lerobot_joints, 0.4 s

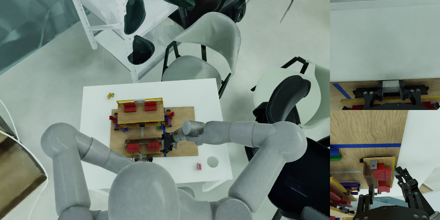R joints 100 42 -129 -109 -116 -23 -21, 340 -43 115, 1 50 -86, -100 0 -1, 53. L joints -86 13 135 -117 37 33 -60, 298 59 24, 43 -1 -90, 1 100 0, 30. Camera 18 -35 1278, 40 -2 -92, -7 -100 -1
{"right_j1.pos": 100.0, "right_j2.pos": 42.0, "right_j3.pos": -128.6, "right_j4.pos": -109.5, "right_j5.pos": -115.5, "right_j6.pos": -22.9, "right_j7.pos": -21.3, "right_grip.pos": 76, "left_j1.pos": -86.1, "left_j2.pos": 13.5, "left_j3.pos": 135.1, "left_j4.pos": -117.4, "left_j5.pos": 37.2, "left_j6.pos": 33.4, "left_j7.pos": -59.7, "left_grip.pos": 42}

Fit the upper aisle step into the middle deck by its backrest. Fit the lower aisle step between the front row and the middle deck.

{"right_j1.pos": 99.3, "right_j2.pos": 44.2, "right_j3.pos": -127.0, "right_j4.pos": -110.3, "right_j5.pos": -117.4, "right_j6.pos": -23.9, "right_j7.pos": -22.6, "right_grip.pos": 77, "left_j1.pos": -86.1, "left_j2.pos": 13.5, "left_j3.pos": 135.2, "left_j4.pos": -117.4, "left_j5.pos": 37.2, "left_j6.pos": 33.4, "left_j7.pos": -59.7, "left_grip.pos": 0}
